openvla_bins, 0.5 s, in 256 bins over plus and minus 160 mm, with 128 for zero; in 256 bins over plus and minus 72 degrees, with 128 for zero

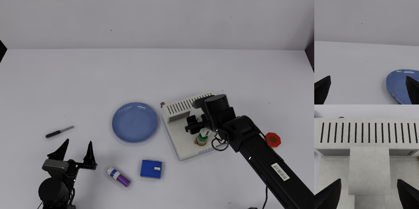R 159 48 809, -20 -9 98, 95 -28 16, 65. L -276 138 789, 14 -85 51, 99 7 -15, 88. Camera 877, -1 -52 -85

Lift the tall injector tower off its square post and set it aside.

128 129 132 128 128 128 192 128 128 128 128 128 128 255
